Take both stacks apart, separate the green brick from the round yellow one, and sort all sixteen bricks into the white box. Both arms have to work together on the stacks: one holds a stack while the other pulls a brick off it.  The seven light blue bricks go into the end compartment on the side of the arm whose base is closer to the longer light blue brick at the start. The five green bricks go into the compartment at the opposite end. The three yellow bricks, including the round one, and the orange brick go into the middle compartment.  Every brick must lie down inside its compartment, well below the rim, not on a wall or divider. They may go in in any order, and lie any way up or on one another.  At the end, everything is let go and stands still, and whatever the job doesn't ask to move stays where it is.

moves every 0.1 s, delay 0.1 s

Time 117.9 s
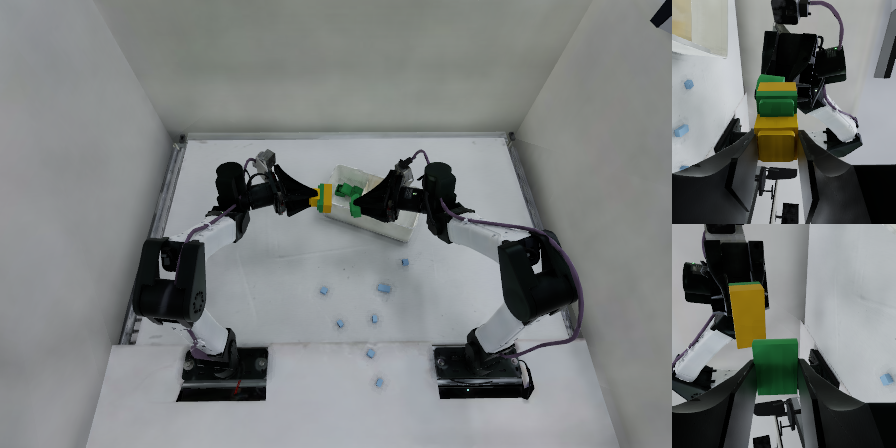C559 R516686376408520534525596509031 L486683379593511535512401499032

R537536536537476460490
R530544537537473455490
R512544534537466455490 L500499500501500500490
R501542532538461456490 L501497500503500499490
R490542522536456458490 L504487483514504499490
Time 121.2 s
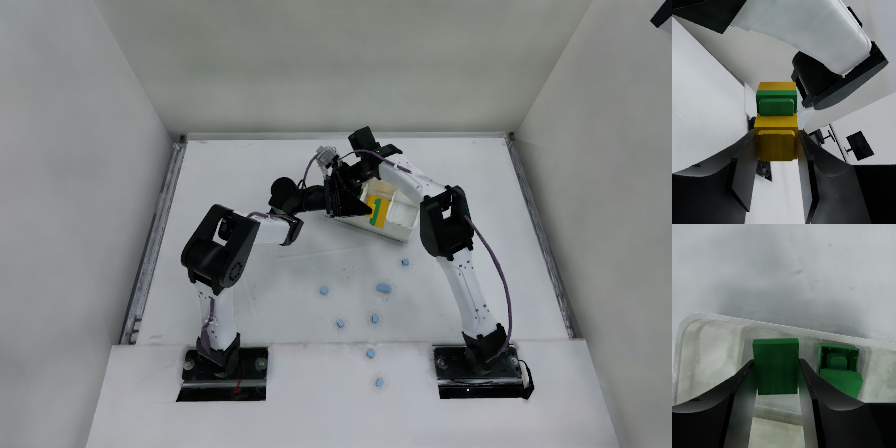C559 R501727409429569509516504599031 L519681370599484503488417446032

R503503496497500500490 L500502500
R503504497497500500490 L500502500
R503503497497500500490
R503503496497500500490
R503503496497500500490
R502503496497500500490 L500502500
R503503496497500500490
R503503496497500500490
R503503497497500500490
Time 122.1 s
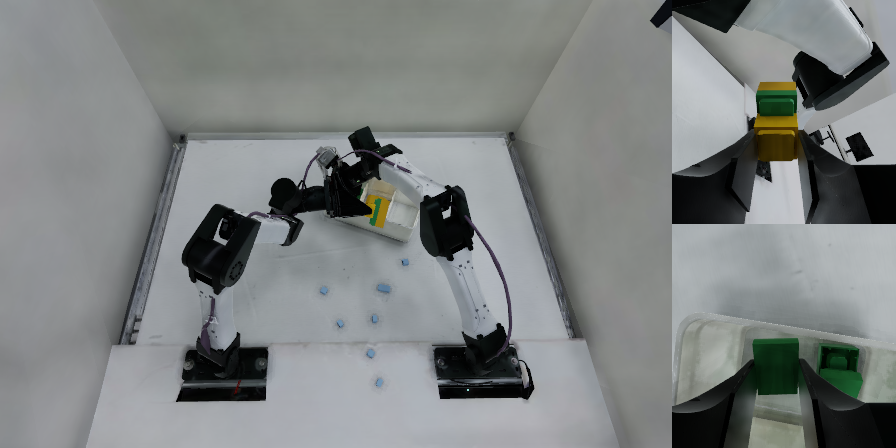C559 R501727409429569509516504599031 L519681370599484503488417446032

R502503496497500500490
R503503496497500500490
R504504494495500499514 L499493491505498499490
R506506492494500498513 L498486483509496497490
R508487486492501498513 L496486464509495497490
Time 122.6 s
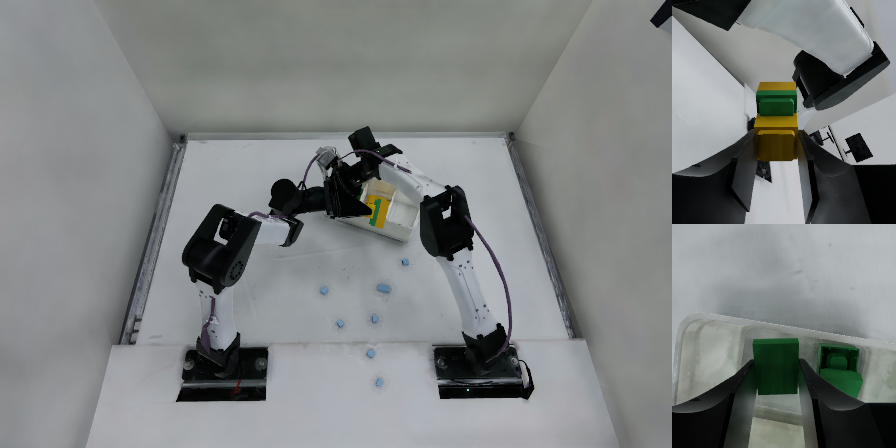C559 R501727409429570509516504599036 L519682370599484504489416447032

R510467480490501497500 L495479449510496497490
R505437491492506506500 L494481440508497498490
R498409504496510516500 L495487440505498500490
R498395506497520530500 L495492453504499501490
R502383503497527542500 L496495464502500502490
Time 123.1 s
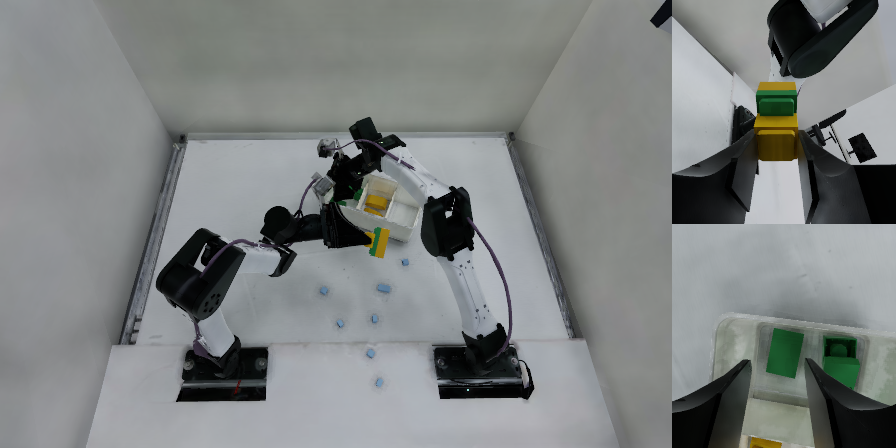C559 R501716408427568509522510597043 L518680348599484505489417445032

R515383485494528549500 L497495482
R520380477495527553500 L498497491502500501490
R529391461492520556500 L499500499500501500490
R537404448489514557500 L500503500497502500490
R546425433486506554500 L500502500
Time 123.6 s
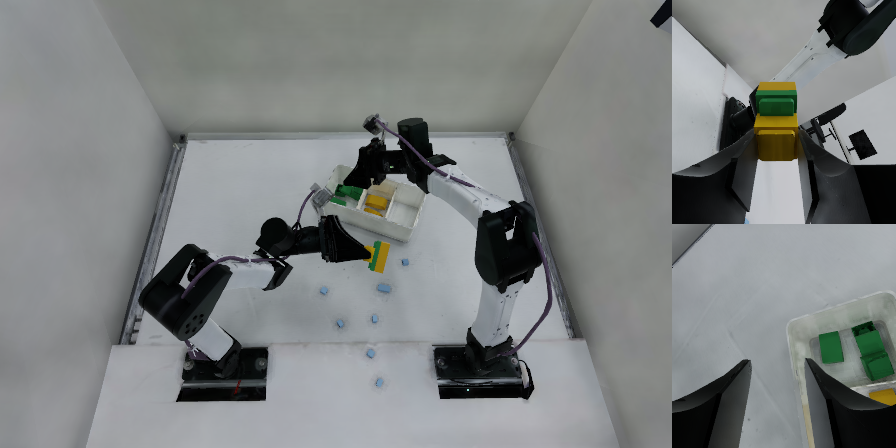C559 R512688397411531534545540580043 L517679342599484504489418445032

R554438422485501551500
R558458417486497543500 L500497498
R560471415486494535500 L499496497
R554484429490496524500 L499497498
R545494446492499515500 L499497498
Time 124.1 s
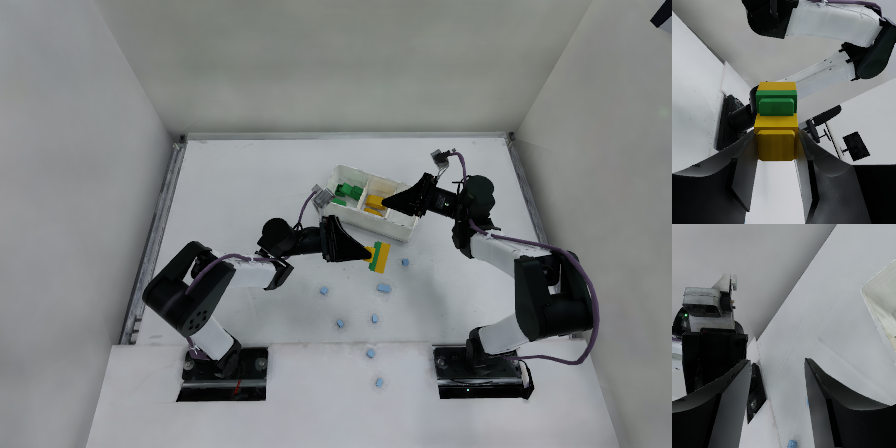C559 R533680371410494542523577560043 L518681342599485504489415448032

R520496471497502508500 L499497498
R501500489498504503500 L500497498
R492498498 L499497498
R493498501500502501500 L499497498
R499504504499502500500 L499497498
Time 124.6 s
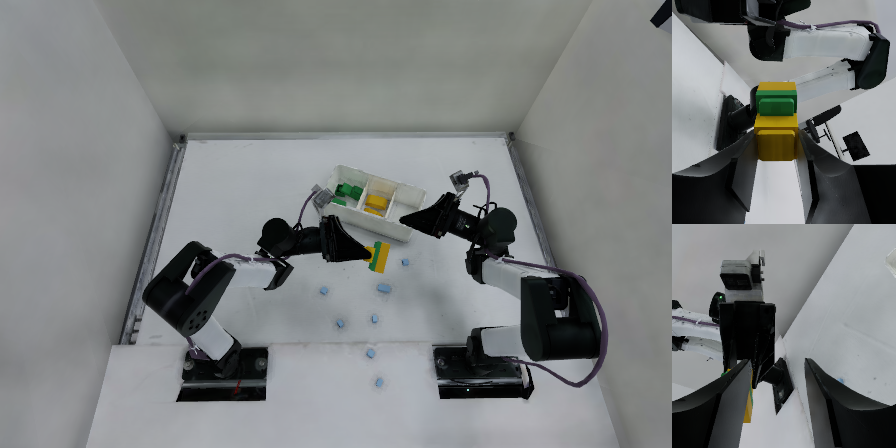C559 R540679360411487543515581556043 L518681342599485504489416448032

R501510506497502499500 L499497498
R501510506497502499500 L499497498
R501509505 L499497498
R501507504 L500497498
R501506504 L500498497
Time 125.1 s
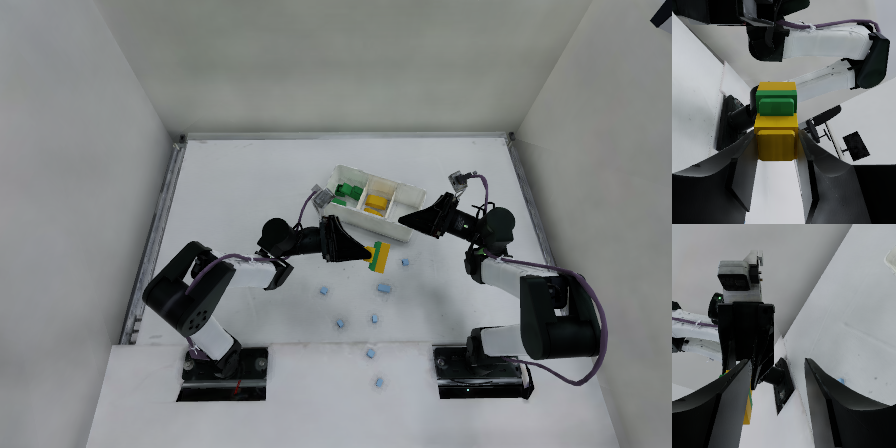C559 R539680361411488543516582555043 L518681342599484504489416447032

R501506504 L500497498
R501506504 L500498498
R501506504 L499498498
R501506504 L500498498
R501506504 L500498498
R501505503 L500498497
R500503502 L500498498
R500502502 L500498498
R500501501 L500498498
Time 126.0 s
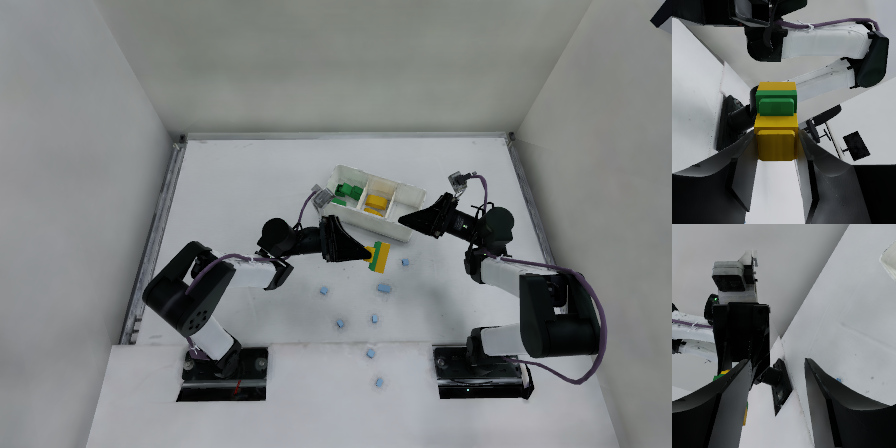C559 R539681362411489544517582554043 L518680342599484504489416447032

L500498498
L500498498
R499500498500498500524 L498494507504504499490
R499499495501497500524 L497489516505506499490
R511496490503496500518 L499491537505506499490
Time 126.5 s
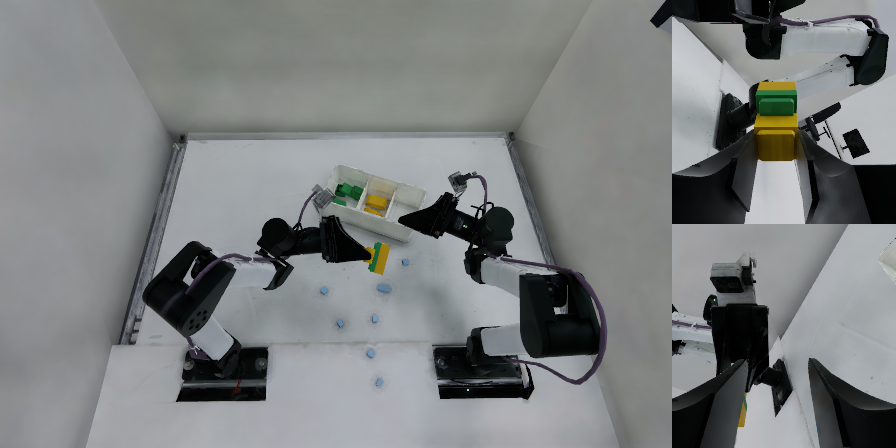C559 R539681362411489545517583554057 L517680342599484502488416447032

R522493484505496499500 L501496555502503500490
R517497493502500500500 L501502564
R507501505499504501500 L501506565498500502490
R489497510501502500500 L500504553498499502490
R481494515503501499500 L501502543497498502490
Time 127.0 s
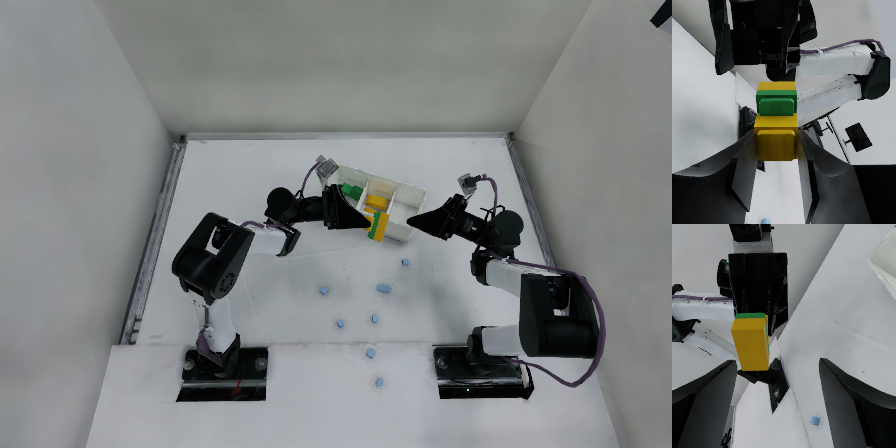C559 R544682361412489546518582554067 L518680363599484499486418444032

R485493512503500499500 L500502525496499502490
R492490510504500499500 L501503515496499502490
R499494502502500501500 L502506505496498501490
R500498496499499502500 L505507500496497500490
R500497495 L505507500496497500490
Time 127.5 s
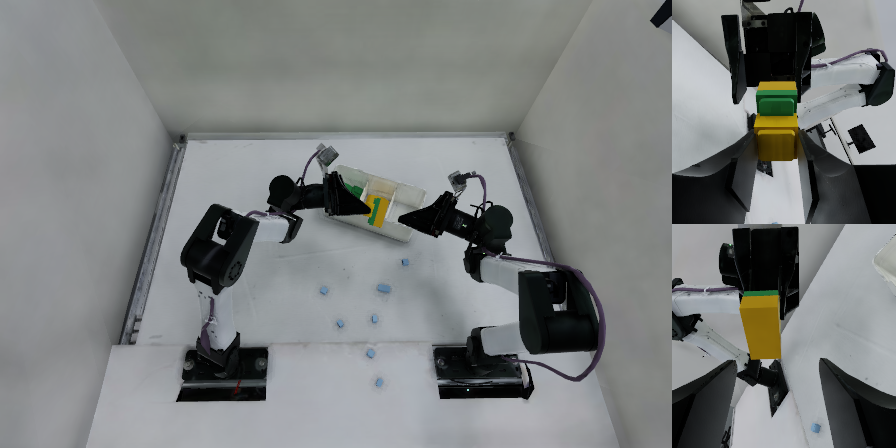C559 R539682363411490545518582554067 L519679370599484500487418444032

R500497496 L504507501496497500490
R500496497 L503505503497497500490
R500495498 L502503505498497500490
R500495498 L501504505498497500490
R500495498 L501504505498497500490
R500495498 L501504505498497500490
R500495498 L501504505498497500490
R500496498 L501504505498497500490
R500495498 L501504505498497500490
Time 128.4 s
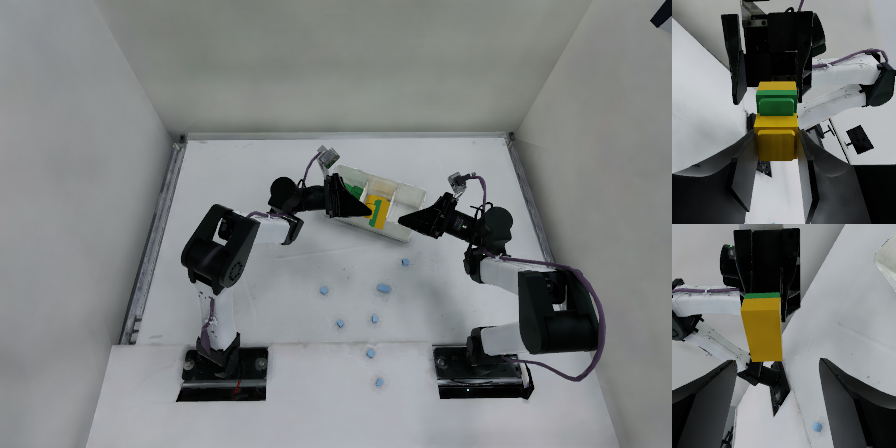C559 R539682362411490545517583553067 L519680369599484500487418445032

R500496498 L501504504498497500490
R500497498 L501503502
R500497498 L501502501
R500497498 L501502501
R500497498
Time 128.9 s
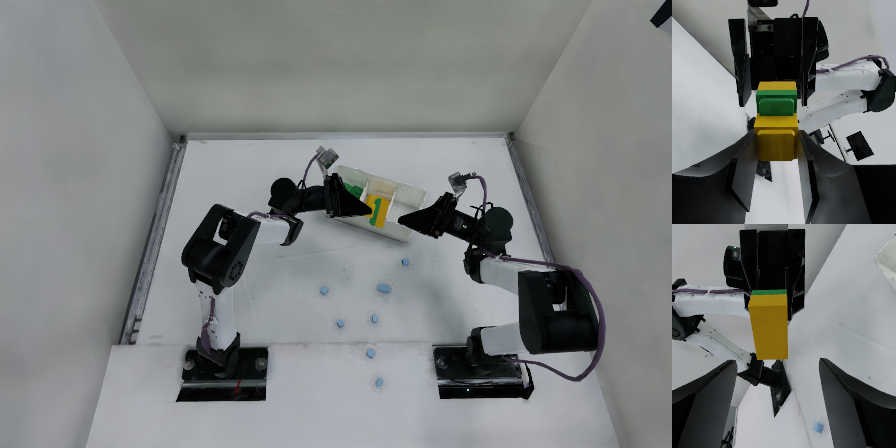C559 R539682362411489545517583554067 L519681370599484503488417446032

R500497498
R500497498
R500497498
R500497498
R500498498
R500498498
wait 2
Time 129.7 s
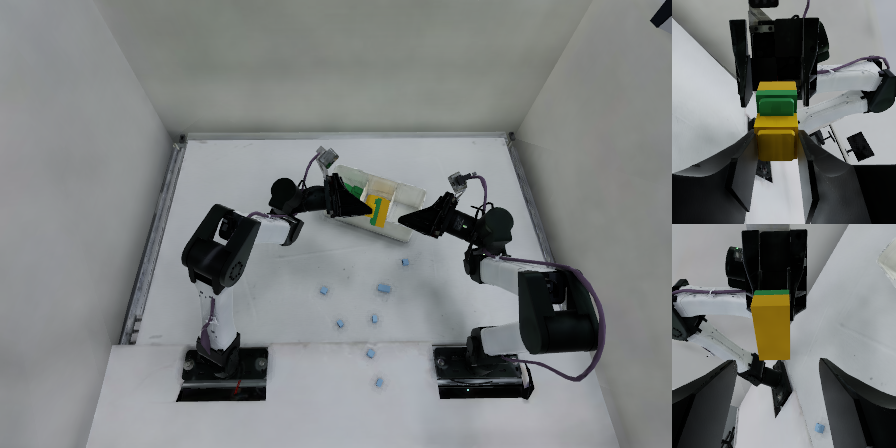C559 R539682362411489545516583554067 L519681370599483503488417445032

hold
R493497510502503498500
R486495520503506496500
R478492522504505496500
R475488522505504497500
R478491517504503498500
R482497513502502498500
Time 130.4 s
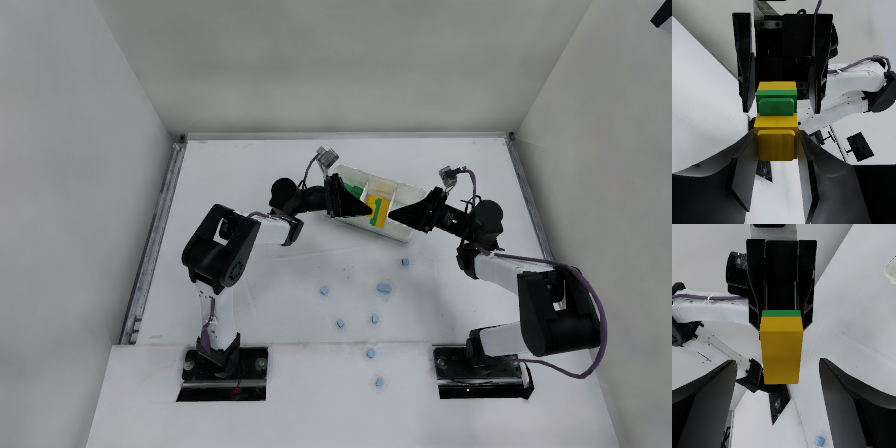C559 R533679364411489544518581556067 L519681370599484504488417446032

R489500510501501498500
R494499509
R498501505500501500500
R499503501498501501500
R499503501
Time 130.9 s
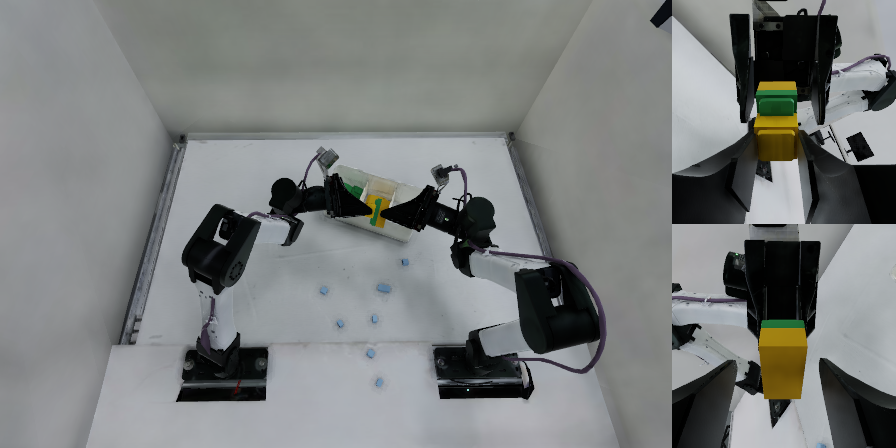C559 R529680365411489544518581556067 L519681370599484504488417446032

R499502501
R499501501
R499501502
R499501502
R499501502
R499501502
R499501502
R499501502
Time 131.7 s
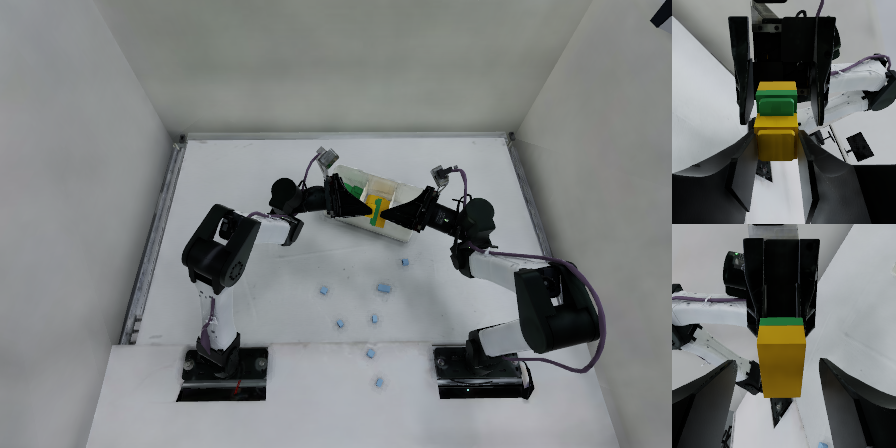C559 R529680365411489544517582555067 L519681370599484504488417446032

R500501502
hold
hold
hold
R501501502499501502460
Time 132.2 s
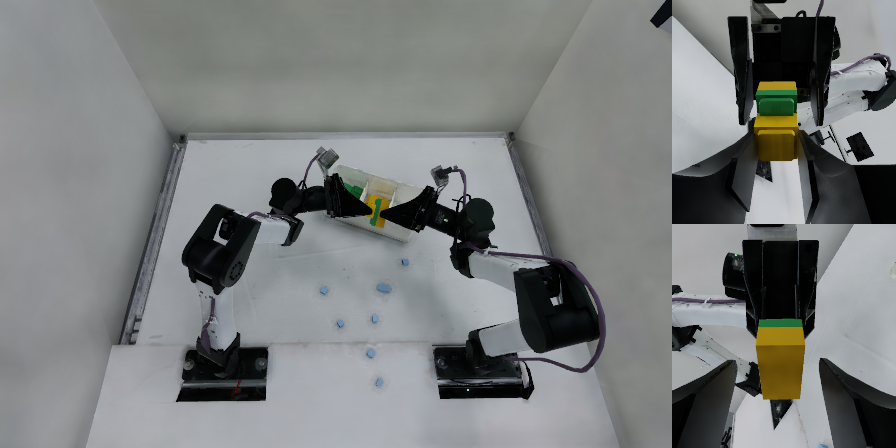C559 R529680365411489544517582555067 L519681370599484504488417446032

R502501503499502503460
R502502503499501502460
R501500501500500501469
R501500500500500500469
R501500499500499500469
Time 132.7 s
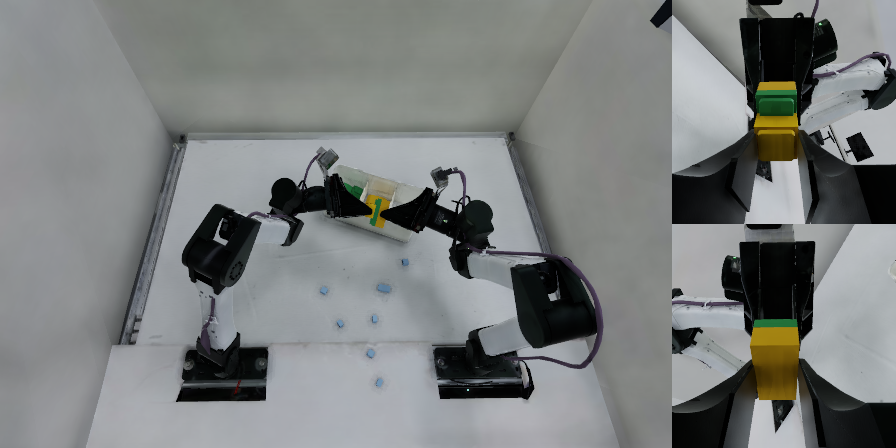C559 R529681365412488545516583554031 L519681370599484504488417446032

R506496492502496500490
R511492485504494500490
R519492480504493499490
R525491478504493499490
R530493482504496499490 L496499503
R530494486504498499490 L494499506
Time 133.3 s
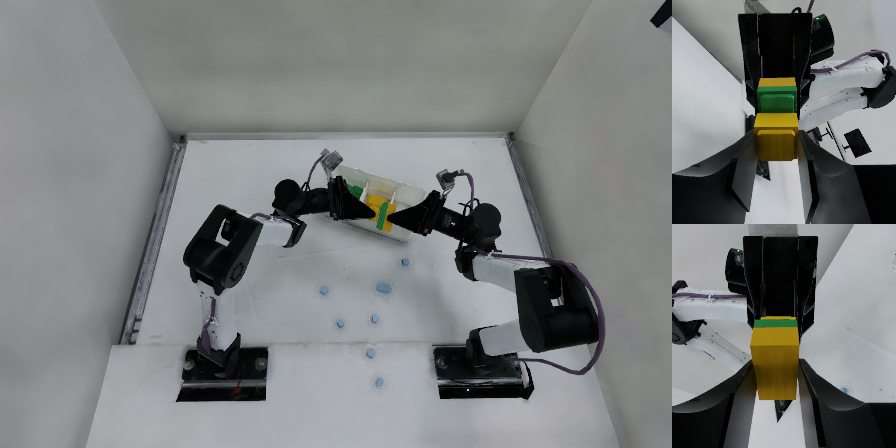C559 R534680363411488543515582555031 L521681369599484502487417446032

R519496490503499499490 L497499503
R510497494502499499490
R500499498500499500490 L501499498
R496503503498500500490 L501499498
R497503503 L501499498
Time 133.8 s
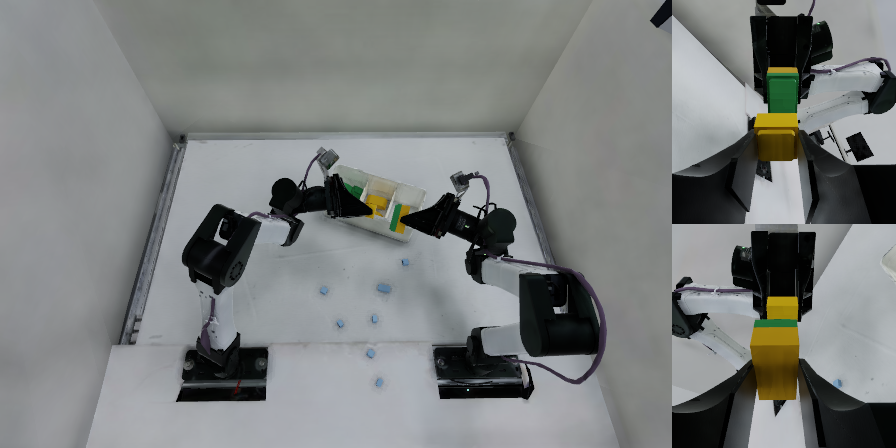C559 R540680361411487544516582555031 L520681370599484503488417446032

R499503504
R500501503
R500500502
R500500502
R500500502
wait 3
R500498502499501501490 L505514519508494507490
R500497502498501502490 L511528539515488514490
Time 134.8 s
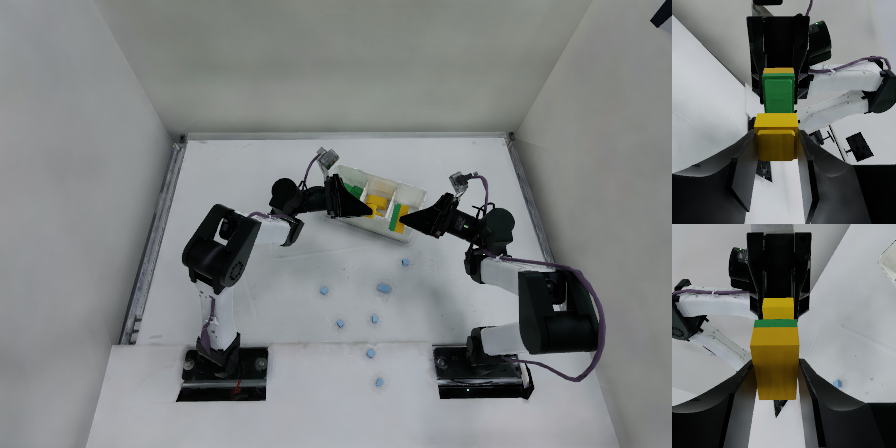C559 R540681362411488545516583554031 L520682370599484504489417446032

R513492507494510506490 L513543553527485526490
R526488510491519511490 L513552560535484535490
R522487518485531516490 L508555553540489543490
R513486525480539520490 L501555543542495549490
R499478525482541527490 L499548533542505552490
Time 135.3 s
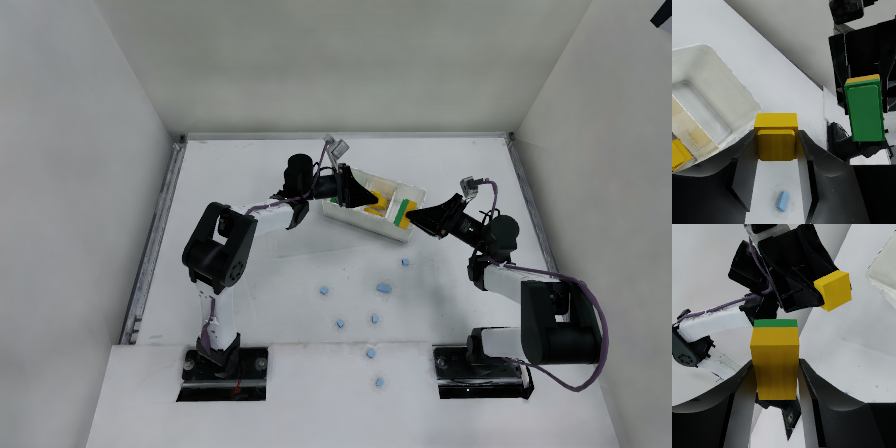C559 R543679364422485561517589543031 L523691388598509520521441422031

R492477522483542532490 L498542527541513553490
R487489515486534532490 L497543523538521553490
R484497509490527530490 L494549518533526554490
R486512503492517520490 L496553515529530550490
R488516497495508513490 L499550515527533545490
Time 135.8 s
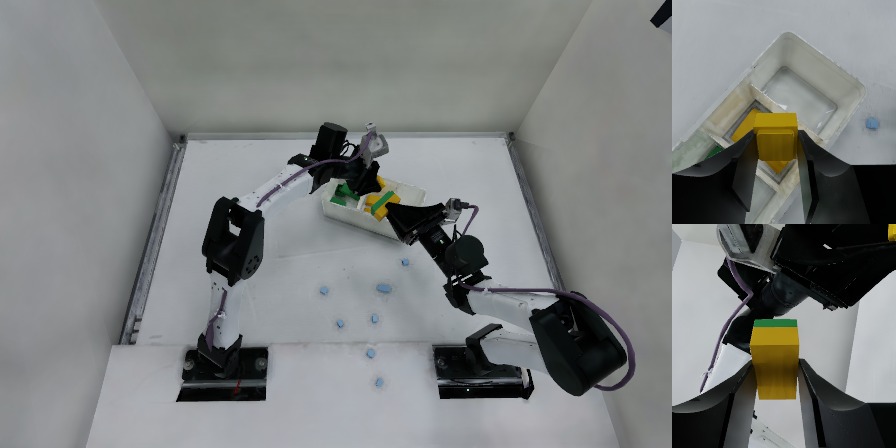C559 R529677365449482584501598522031 L528696402584548525526503404032

R496509496498503507490 L508547516523528532490
R499497495502500504490 L514544517520523521490
R500491496504499503490 L514545511511513509490
R499490495504498503490 L516541511506506499490
R500491495504498503490 L509535505500500497490
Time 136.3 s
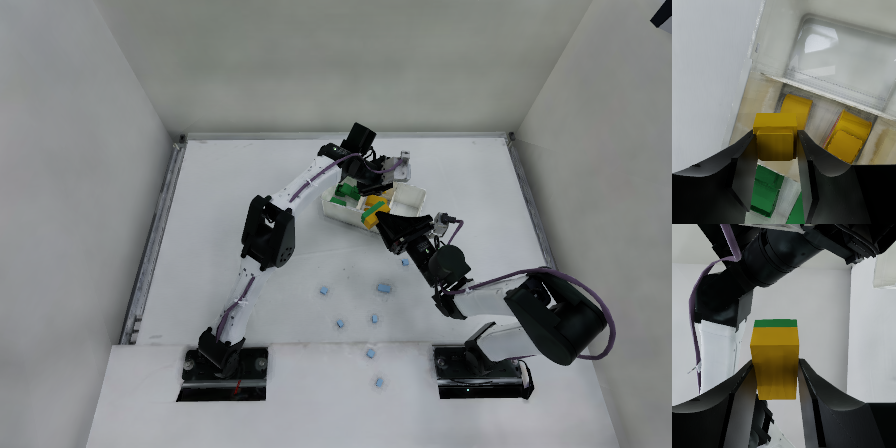C559 R526684365453487587499599514031 L533713410570569519494532405032

R500492496503498502490 L505532502497496497490
R500493496503498502490 L503521500496497498490
R500493496503498502490 L503513499496497498490
R500493496503498502490 L504506499497499497490
R500493496503498502490 L504505499497499497490
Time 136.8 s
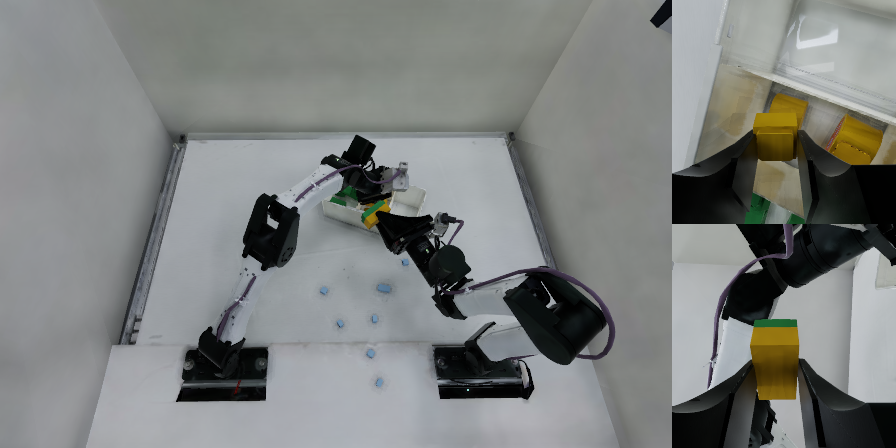C559 R526684365453486587498599515031 L533722410568570520496531405032

R500493496503498502490 L504505498497499498490
R500493496503498502490 L505503498497500498490
R500494496502498502490 L505502498497500497490
R500495497 L505502498497500497490
R499497498 L505502498497500497490
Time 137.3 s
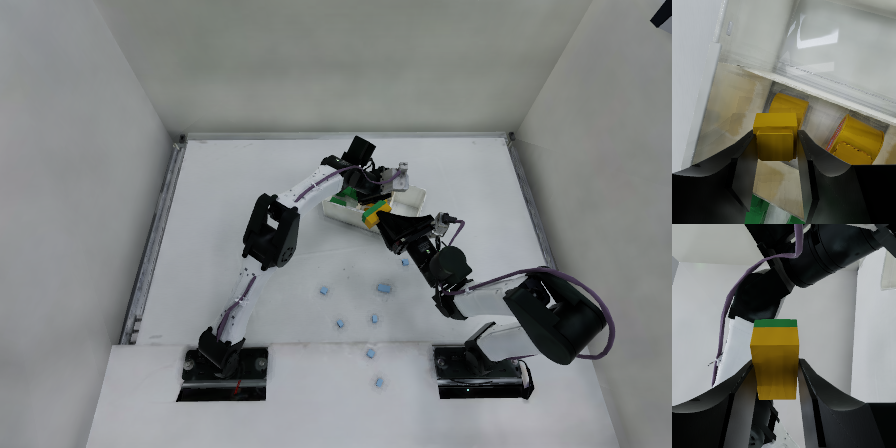C559 R527683364454484587497599516031 L533723410568570520496531405032

R499497498 L505502498497500497490
R499497498 L505502498497500497490
R499497498 L505502498497500497490
R499497498 L505502498497500497490
R499497498 L505502498498501498490
R499497498 L504501498
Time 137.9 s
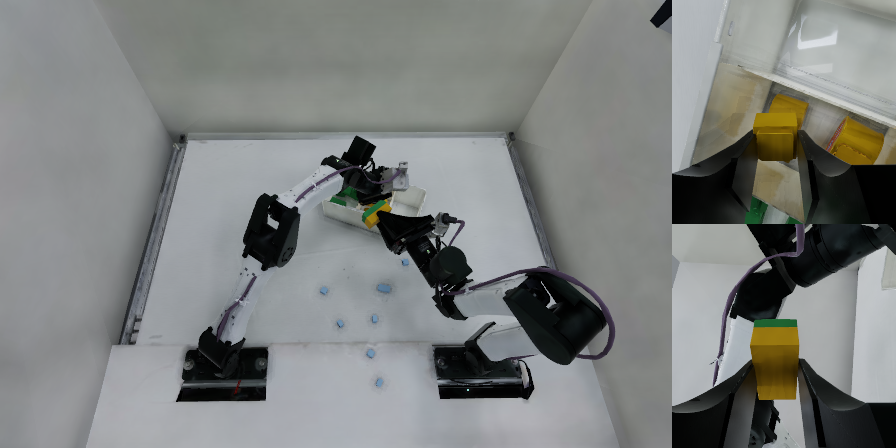C559 R527683364454484587497599516031 L533723410568570520498530405032

R499497498 L504499498
R499497498 L504497498
R499498499 L504497498
R500497499 L504497498
R500497499 L502499496498501499514
R500497499 L501500494497501500513
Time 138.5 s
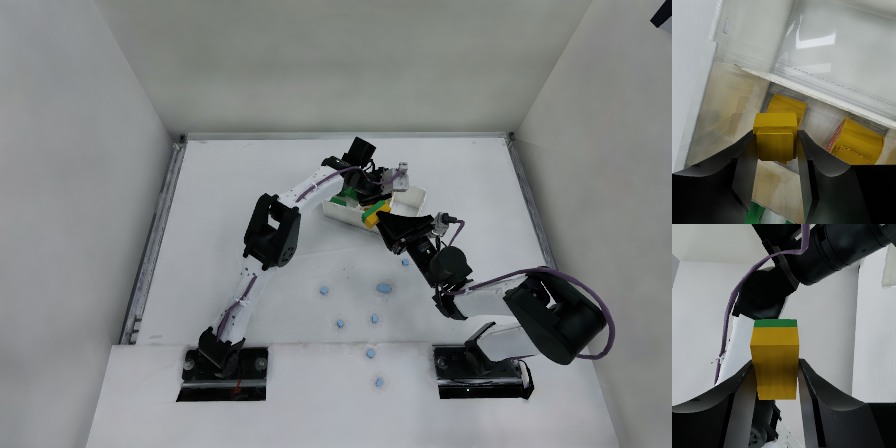C559 R526683364453484587497599516031 L533724410568570520498529404032

R499498499 L501477491495500498513
R499497499 L500455489494499497500
R499497499 L504428489488494486500
R500498499 L507408491483489476500
R500498499 L504406486473481465500
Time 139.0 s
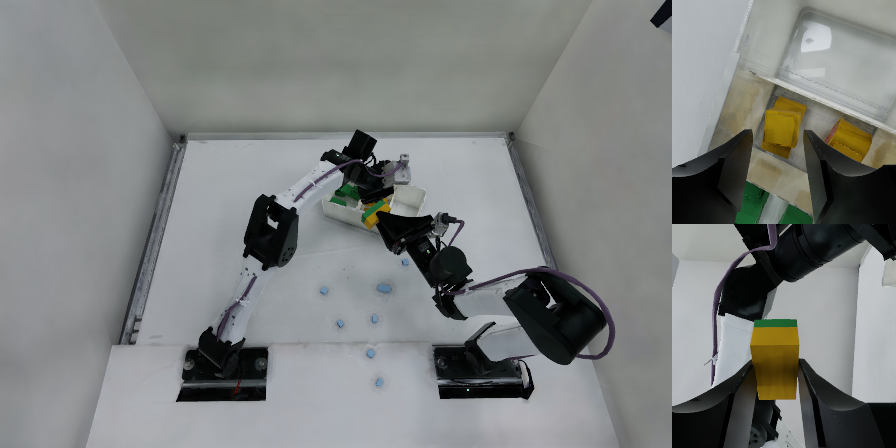C559 R526683364453484587497599516031 L534717409571568519503524403044

R500498499 L499401486466475457500
R500498499 L489404483462474455500
R500498499 L485407481461476455500
R500498499 L483415477459481457500
R500498499 L481423472457486459500
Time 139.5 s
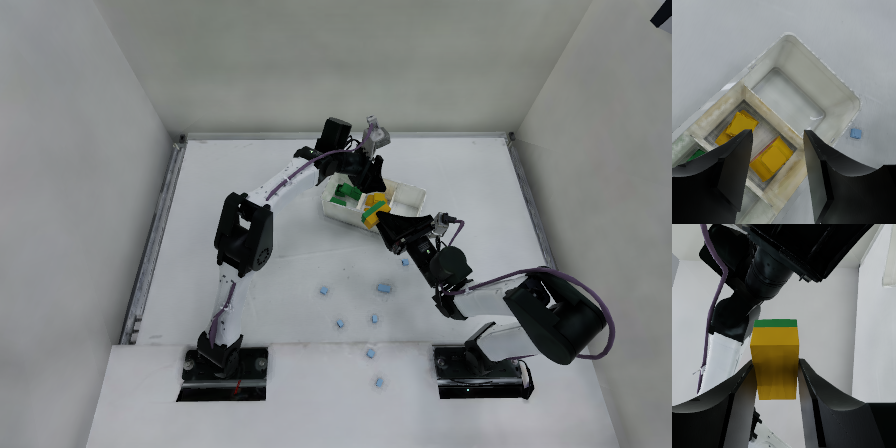C559 R526683364453484587497599516031 L529696404587544521535474410044

R500498500 L478428468454491461500
R500498500 L474431465453495462500
R500498500 L468436462453498465500
R500498499 L463440459454500468500
R500498499 L465448458463501475500
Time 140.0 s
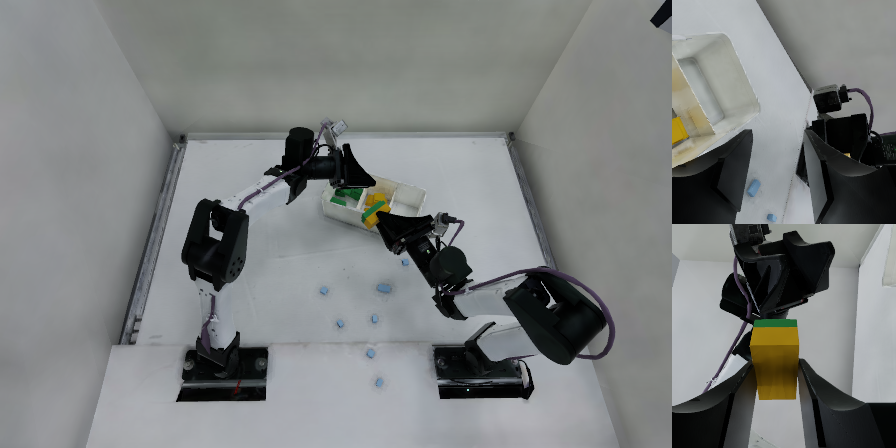C559 R526683364453484587497599516031 L519685393596518519525416452044

R500498499 L468456458472501480500
R500498500 L489468465487500489500
R500498500 L507481473499498495500
R500498500 L512487484505498498500
R500498499 L510492490505498500500
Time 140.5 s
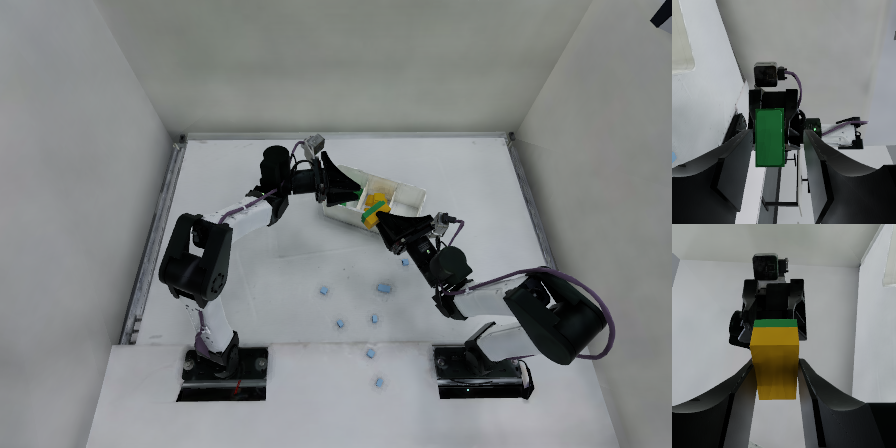C559 R526683364452484587497599516031 L512678380598507517510402482044

R500498499 L503501499502497501500
R500498499 L499506508500495502500
L498506508500496502500
L498505507500496501500
L498505505500497501500
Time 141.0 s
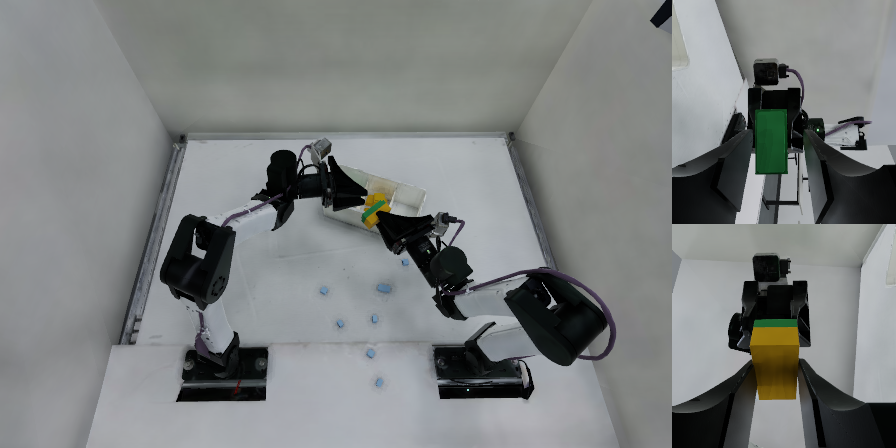C559 R526682364452483586496598517031 L515679378598507516510402482044

L498505505500497501500
L498505505500497501500
L498505505500497501500
L498505505500497501500
L498505505500497501500
L498505505500497501500
L498505504
L498504504
L498502503
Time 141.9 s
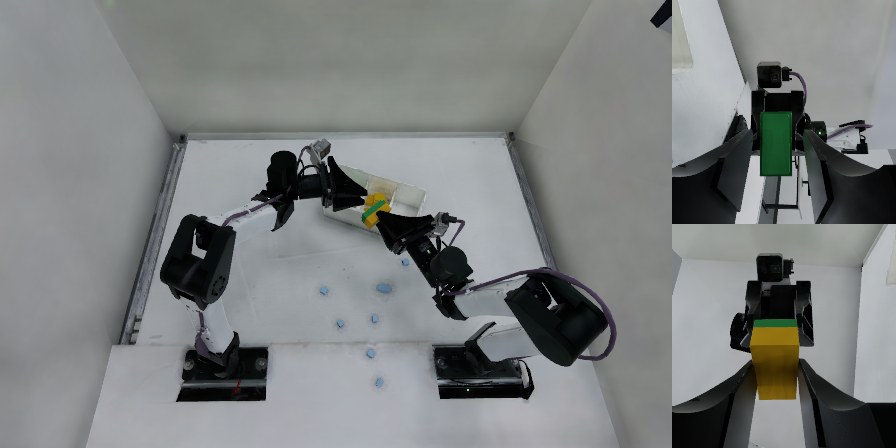C559 R526682364453483586496598517031 L515680378598508518511402483044

L499500502
L499500502
hold
hold
hold
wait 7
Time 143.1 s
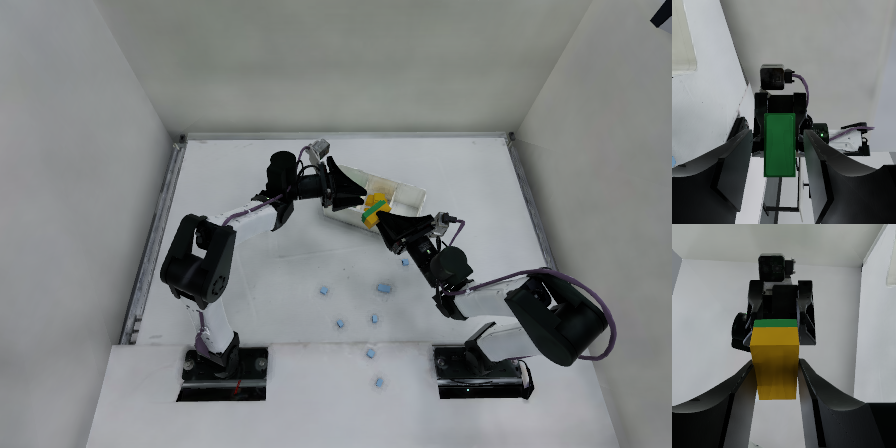C559 R526682364453483586496598517031 L515681379598508519512402483044

L505492496503498499525
L511484492505496498524
L517486487505497498518
L521486481505499498500
L521493481503501499500
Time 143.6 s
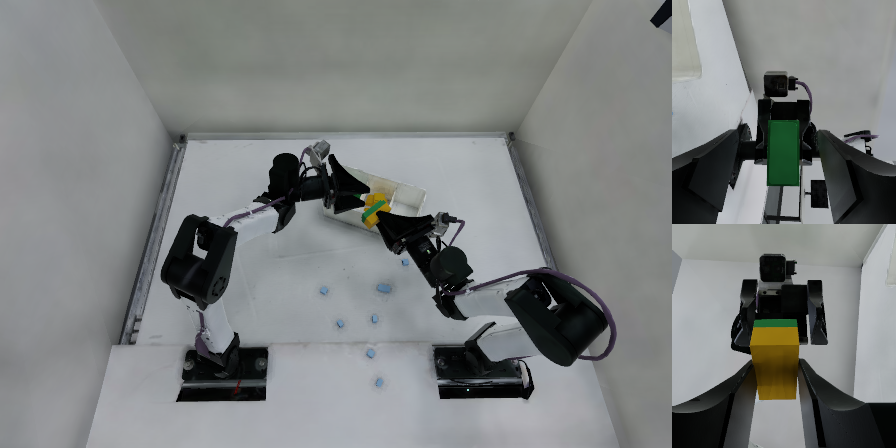C559 R526682364453483586496598517031 L517682379597509523513402483068

L517501485500501499500
L510501490
L506500492500501499500
L504498494
L504497495
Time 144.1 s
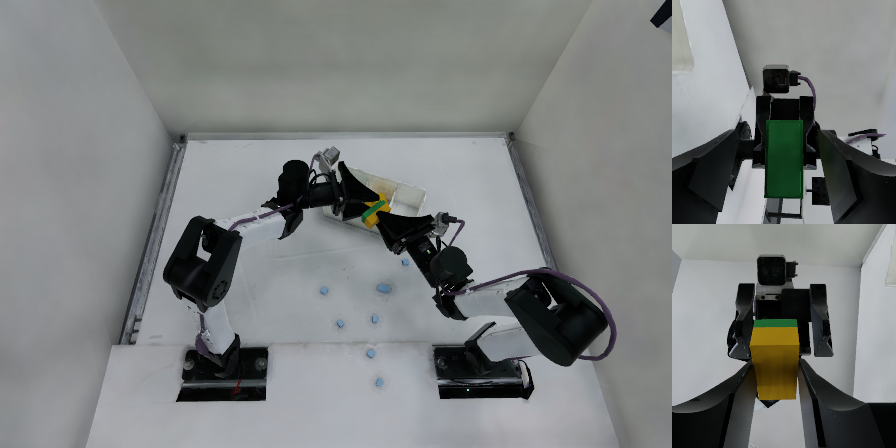C559 R526682364452483586496598517031 L521683375597510522514403482068

L504497495
L504497495
L504497494
L504497494
L504497495
L503498496
L503498496
L502498496
L502498496
L502498496
L503498496
L502498496
L502498496
L502498496
L502499496
L502499496
L502498497
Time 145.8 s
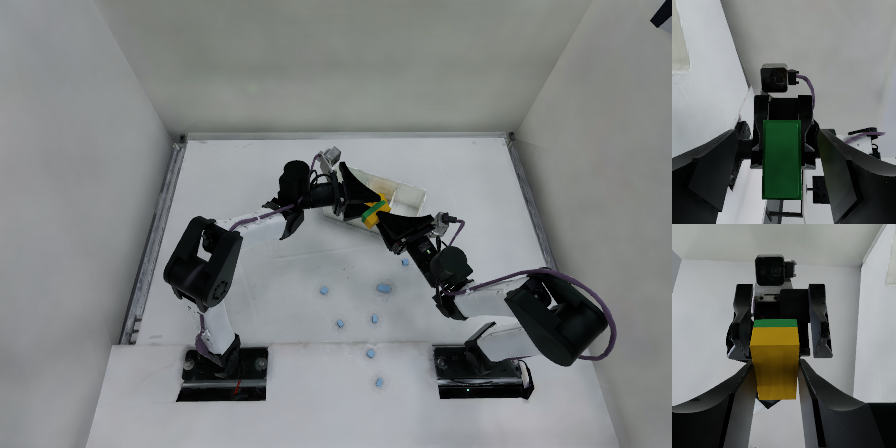C559 R526682364452483586496598517031 L522683375597509521513403482068

L501498498
L500498499
L501498499
L501498499
L500498499
L500498499
L500498499
L501498499
L501498499
L500498499
L501491493499503500460
L501484487498505499460
L501484488499505499460
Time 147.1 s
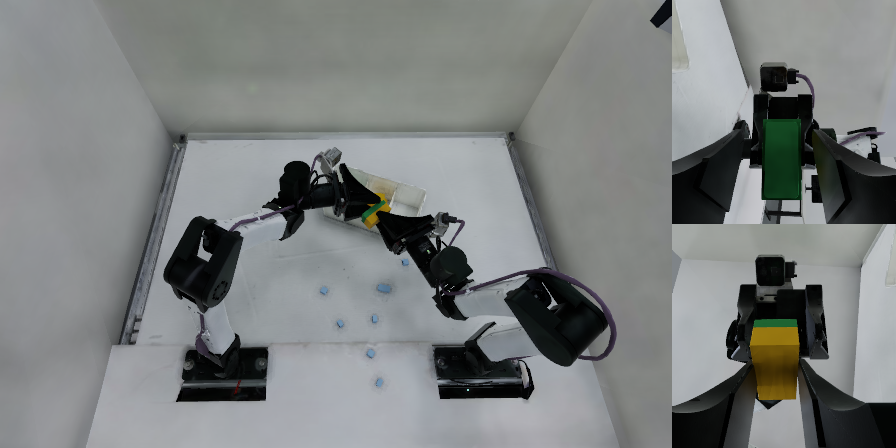C559 R526682364452484586496599516031 L522683374597509521513402482045

R500497500 L501484489499504499469
R500497501 L502491490498505500470
R500497501 L502497491497505501470
R500497501 L497494497499506501490
R499497500 L491491502501506501490
R499497500 L485490508502506501490
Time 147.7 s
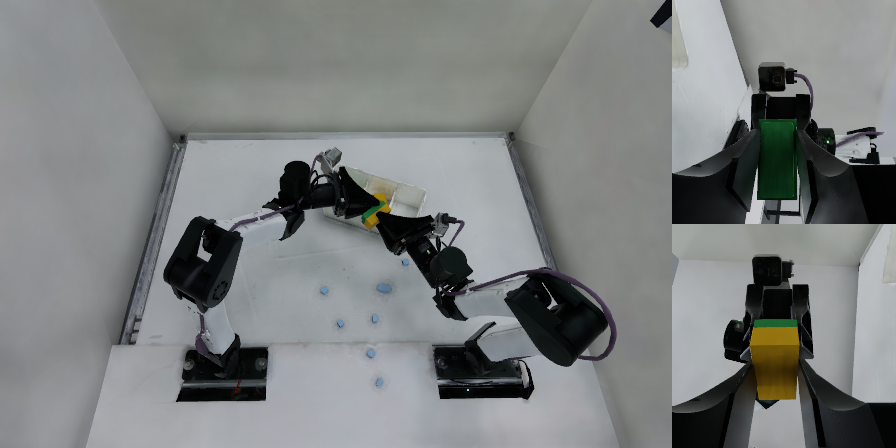C559 R526683364452484586496599516031 L522683374597510520513402483031

R499498500 L480489513503506501490
R500498501 L475487522503504500490
R501499502 L471485531503500499490
R503500503 L474485532504496499490
R504502503 L475486533504492499490
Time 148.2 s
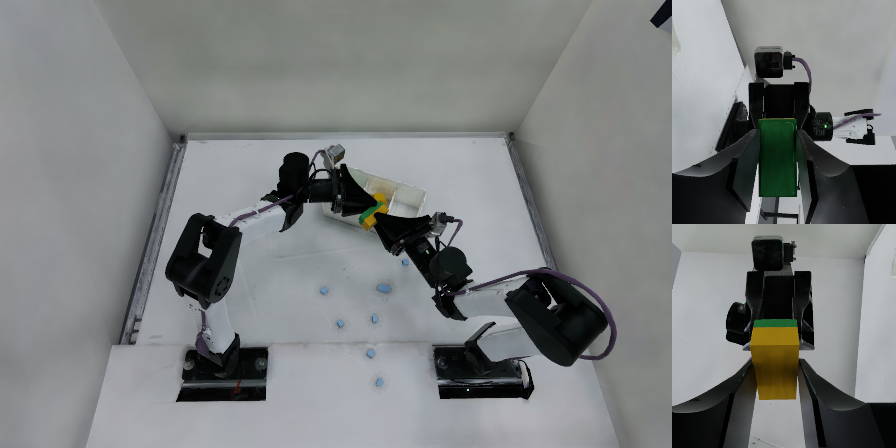C559 R525681362449483585495598517031 L521681373599510508511402482031

R505503504499503499490 L480492532502488499490
R505503504499504499490 L485496529501487499490
R505503504500503499490 L496497516500491499490
R504503504499503499490 L505497502500497499490
R504504503 L504499499
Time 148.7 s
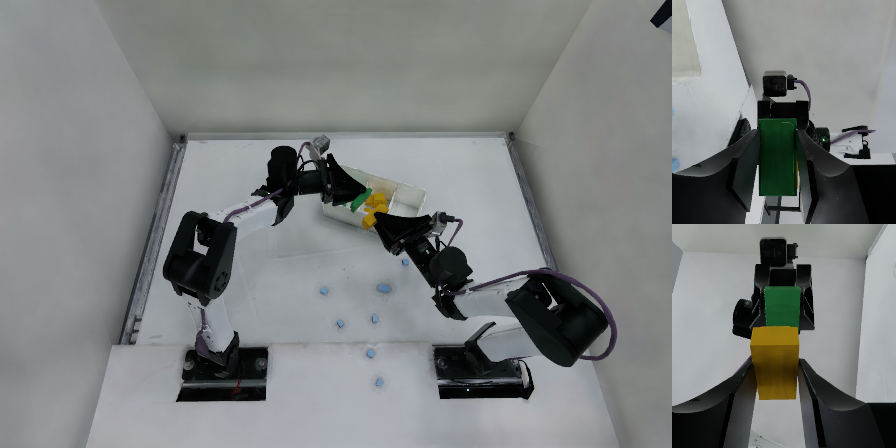C559 R525681362450482585495598517031 L515680382598509519513402482031

R504504503
R503504503
R504504503
R504504503
R503504503
R503504503
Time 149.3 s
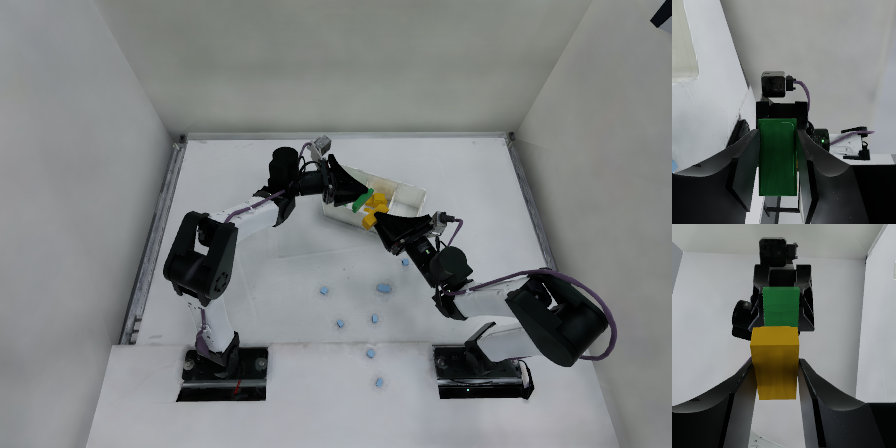C559 R525681362450482585495598517031 L516680382598509520513402483031

R503504503
R503504503
R503504503
R503504503
R502503502
R502503502
R502502501
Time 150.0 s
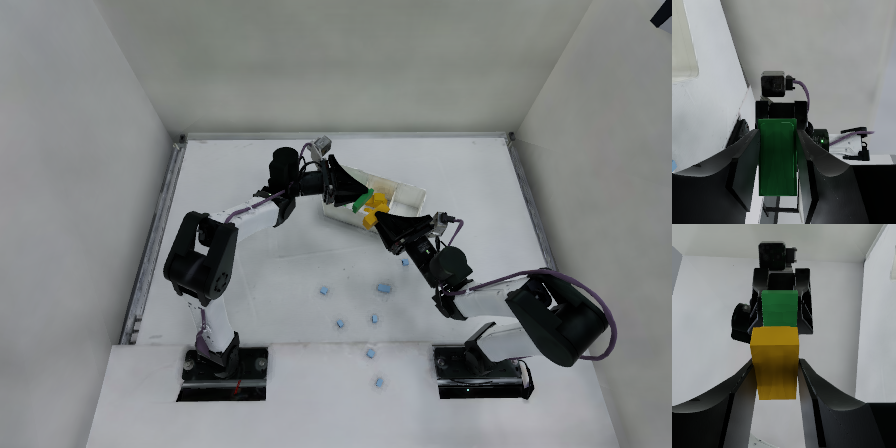C559 R525682363451483586495598517031 L516680381598509519513402483031

R501501501
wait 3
R498511500498499495490 L482496493502505500490
R496522501496499491490 L465492486504510501490
R495532506495496475490 L446493489504510501490
R495539510494493460490 L431491496504507500490
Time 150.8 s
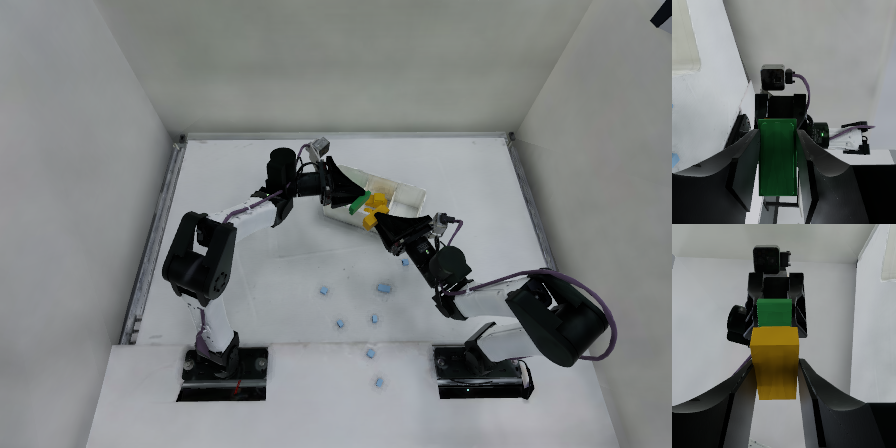C559 R525684363451487586499599515031 L512681381598510517512402482031

R500536513495490446490 L438493501503504500490
R502526512497485439490 L450499503500502500490
R504529511496480434490 L473507501497502500490
R507538509493477431490 L487513502495502501490
R508538507492473432490 L500510502495501500490
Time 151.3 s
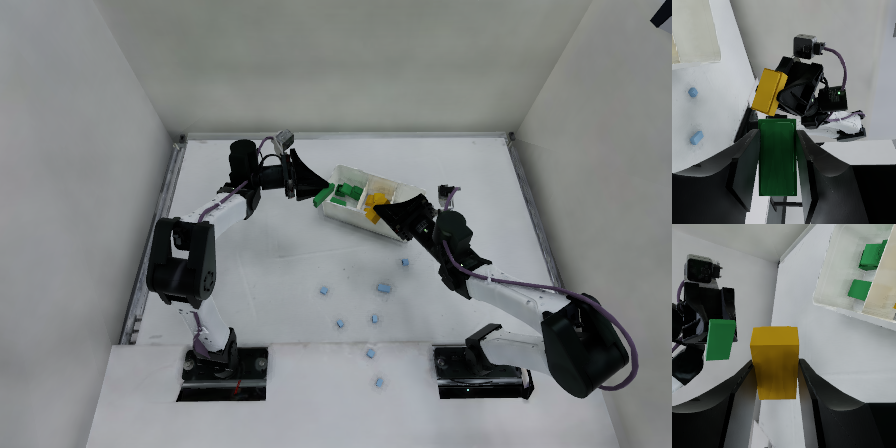C559 R528686372448516584552584517031 L493679384598509519512403479031

R509531505492469435490 L507507503496499500490
R511524504491464440490 L506506503496499500490
R513518503491461443490 L504504503497499500490
R514518501489456448490 L502505503
R513519497486452451490 L500505503
